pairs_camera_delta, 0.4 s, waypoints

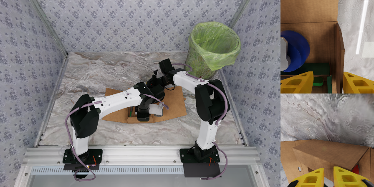R 50 -36 918, -65 26 72, 74 45 50, 10. L 19 117 821, 2 49 87, -1 87 -49, 34. Camera 853, -1 -50 -87

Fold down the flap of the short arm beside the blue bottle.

R: position x=+4 y=+10 z=+3 rotation rx=-1.5 ry=+2.2 rz=-1.2 grip=-1 | L: position x=-11 y=-17 z=+3 rotation rx=-1.4 ry=-1.3 rz=+1.4 grip=-1
